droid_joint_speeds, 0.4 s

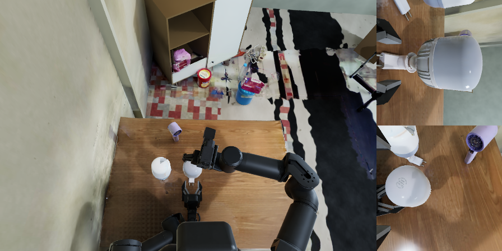R joints -83 -33 89 -110 -168 0 -77, 407 4 219, 7 17 -98, -21 -96 -19, 106. L joints 1 22 -60 -100 20 -4 60, 355 20 47, 96 1 -29, 1 -100 0, 61. Camera 74 48 1305, 44 0 -90, 2 -100 1

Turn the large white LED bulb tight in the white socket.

[0.00, -0.02, -0.01, -0.03, 0.00, -0.01, 0.02, 0.00, 0.00, 0.00, 0.00, -0.01, 0.00, 0.01, 0.01, 0.42]
